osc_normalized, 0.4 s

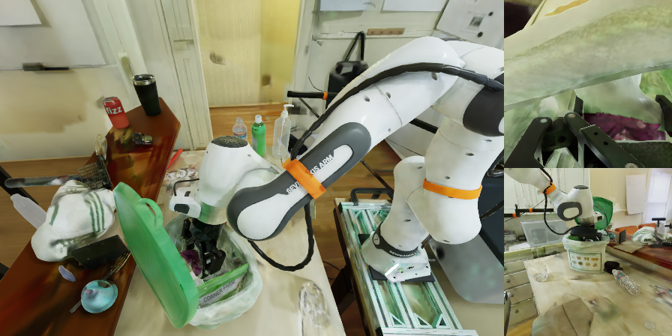R 604 151 146, 28 29 -92, -69 72 2, 72. Camera 455 408 727, 2 -73 -68, -100 -3 0

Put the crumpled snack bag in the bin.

[0.003, 0.011, -0.099, -0.019, 0.022, 0.008, 0.27]
